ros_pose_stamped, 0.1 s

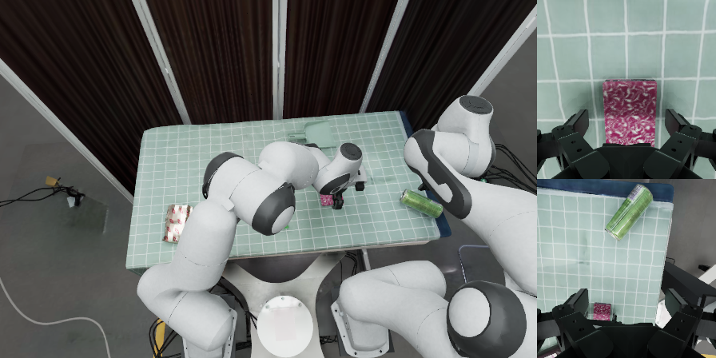R 338 -433 283, 0 0 -100, -100 -10 0, 85. L 403 -228 17, 0 0 -100, -100 -1 0, 85. Camera -102 48 1158, 47 -2 -88, -7 -100 -1
right_pose: {position: {x: 0.3379, y: -0.4327, z: 0.2833}, orientation: {x: -0.741, y: 0.672, z: 0.002, w: 0.001}}
right_gripper: {position: 0.0850}
left_pose: {position: {x: 0.4033, y: -0.2275, z: 0.0165}, orientation: {x: -0.711, y: 0.704, z: 0.001, w: 0.002}}
left_gripper: {position: 0.0849}

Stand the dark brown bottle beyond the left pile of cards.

right_pose: {position: {x: 0.3376, y: -0.4325, z: 0.2833}, orientation: {x: -0.741, y: 0.672, z: 0.002, w: 0.002}}
left_pose: {position: {x: 0.4038, y: -0.2240, z: 0.0444}, orientation: {x: -0.707, y: 0.707, z: 0.002, w: 0.003}}
left_gripper: {position: 0.0845}
